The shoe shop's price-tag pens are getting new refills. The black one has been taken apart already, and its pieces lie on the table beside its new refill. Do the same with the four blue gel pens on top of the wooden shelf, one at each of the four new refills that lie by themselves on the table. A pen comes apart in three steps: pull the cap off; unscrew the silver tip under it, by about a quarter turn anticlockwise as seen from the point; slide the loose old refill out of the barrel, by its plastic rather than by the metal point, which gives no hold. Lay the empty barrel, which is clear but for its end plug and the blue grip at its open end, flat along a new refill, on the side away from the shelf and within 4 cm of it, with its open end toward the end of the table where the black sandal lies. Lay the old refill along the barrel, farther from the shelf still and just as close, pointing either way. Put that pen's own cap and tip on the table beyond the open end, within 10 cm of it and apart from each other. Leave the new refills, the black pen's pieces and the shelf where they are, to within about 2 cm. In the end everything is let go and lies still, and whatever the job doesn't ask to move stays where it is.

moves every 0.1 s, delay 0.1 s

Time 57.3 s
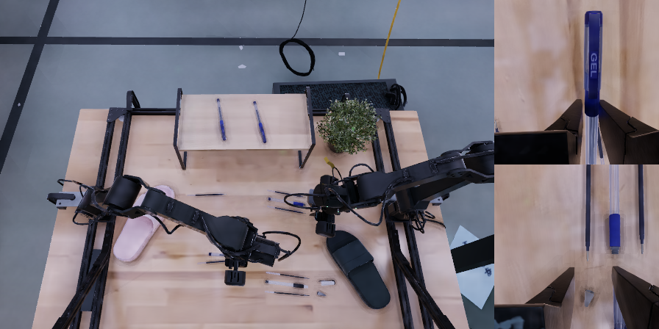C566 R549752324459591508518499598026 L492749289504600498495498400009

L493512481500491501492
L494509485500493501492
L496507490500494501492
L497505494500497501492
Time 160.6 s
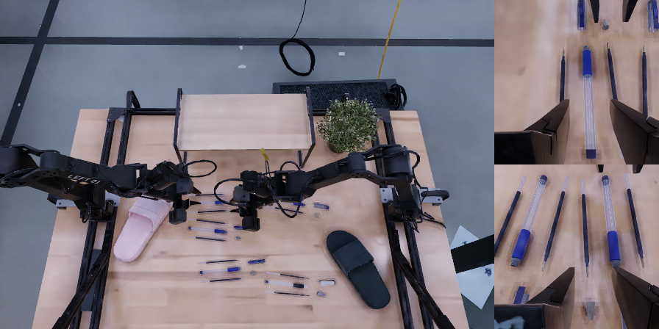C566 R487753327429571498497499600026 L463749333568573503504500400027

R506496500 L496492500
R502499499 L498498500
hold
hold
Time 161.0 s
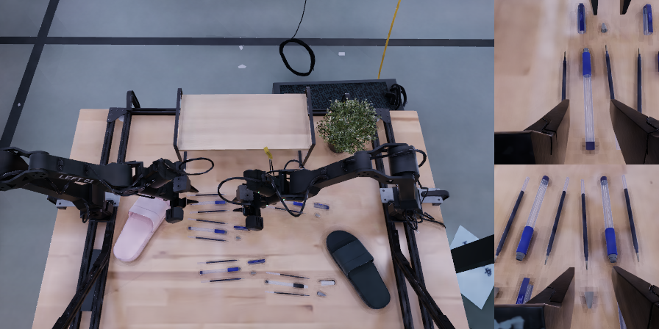C566 R490751327429571498497499600026 L462746333568573503504500400027

hold
hold
hold
hold
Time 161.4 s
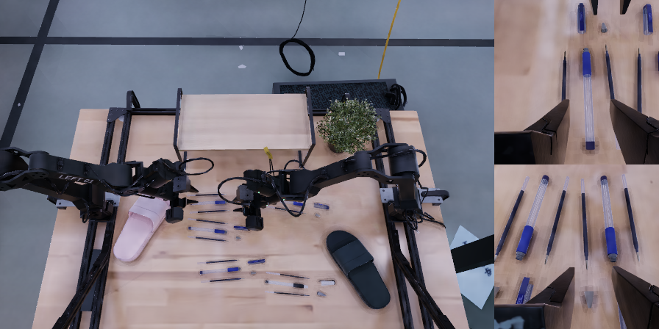C566 R490751327429571498497499600026 L462746333568573503504500400027

hold
hold
hold
hold
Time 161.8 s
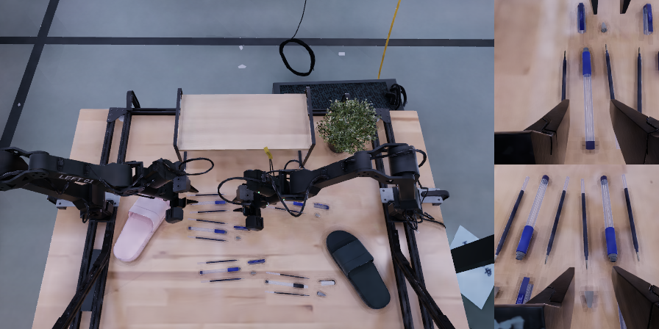C566 R490751327429571498497499600026 L462746333568573503504500400027

hold
hold
hold
hold
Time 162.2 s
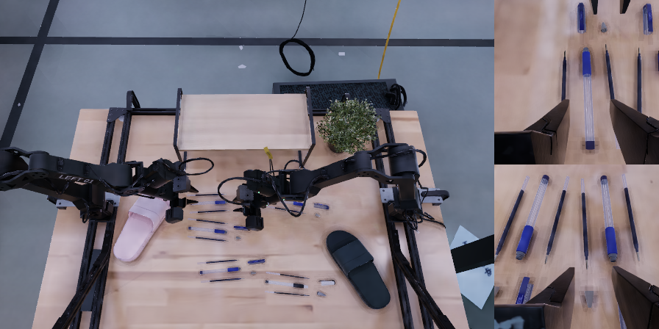C566 R490751327429571498497499600026 L462746333568573503504500400027

done
